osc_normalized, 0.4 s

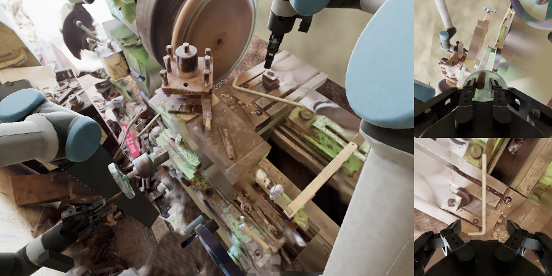R 570 -26 176, 0 -1 -100, -99 -12 0, 85. L -95 220 -16, 92 -39 7, -6 -30 -95, 26. Camera -73 -130 603, 48 27 -84, 49 -87 0

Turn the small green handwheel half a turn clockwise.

[0.000, 0.000, 0.000, 0.000, 0.000, 0.000, -1.00, 0.001, 0.002, -0.160, 0.735, -0.143, 0.004, 0.40]
